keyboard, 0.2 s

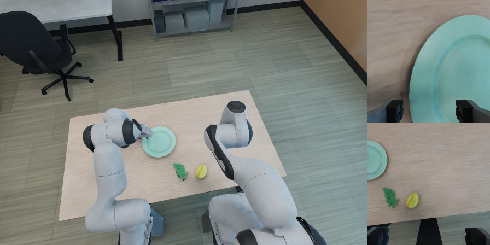R 196 913 435, 0 100 1, 100 0 6, 78. L -306 1306 624, 35 94 -5, 93 -35 -10, 54. Camera 1358, -1 87 50, 100 1 0

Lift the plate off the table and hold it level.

L> f6
